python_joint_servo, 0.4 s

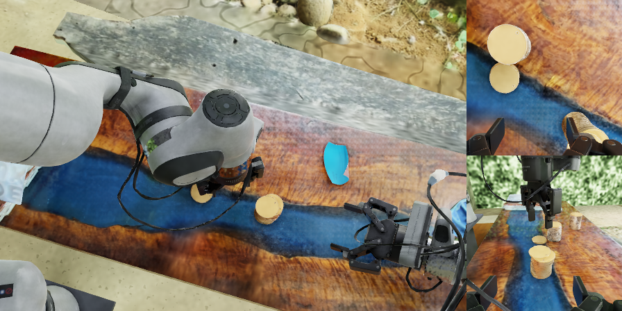R joints -34 13 3 -151 62 101 -165, 343 -243 125, 12 95 -30, 99 -13 0, 89. L joints 24 9 -63 -142 15 147 -84, 368 -5 103, 2 -1 -100, 55 -84 2, 74. Camera 59 -101 978, 40 12 -91, 28 -96 0
right.servo_j([-0.588, 0.224, 0.047, -2.634, 1.083, 1.771, -2.882])
right.gripper.move(0.089)
left.servo_j([0.424, 0.163, -1.093, -2.484, 0.266, 2.560, -1.469])
left.gripper.move(0.074)

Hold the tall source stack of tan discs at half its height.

right.servo_j([-0.810, 0.313, 0.347, -2.640, 1.113, 1.916, -2.888])
right.gripper.move(0.090)
left.servo_j([0.216, 0.229, -0.945, -2.400, 0.299, 2.514, -2.105])
